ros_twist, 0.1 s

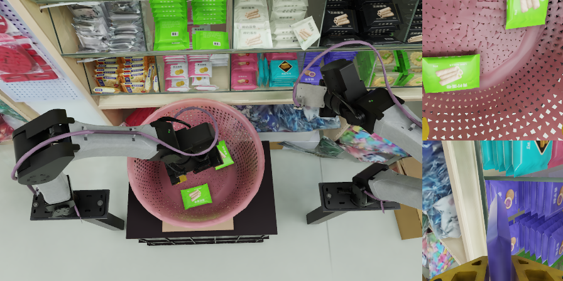R 262 -300 143, 63 3 -78, 78 -6 63, 13. L 81 38 40, -6 -29 -95, 30 -92 26, 93. Camera -173 -3 979, 34 1 -94, -3 -100 -2

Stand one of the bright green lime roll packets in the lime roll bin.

right_twist: {linear: {x: 0.034, y: -0.013, z: -0.013}, angular: {x: -0.03, y: 0.02, z: -0.10}}
right_gripper: {position: 0.010}
left_twist: {linear: {x: -0.042, y: 0.019, z: -0.137}, angular: {x: 0.12, y: 0.04, z: -0.01}}
left_gripper: {position: 0.094}
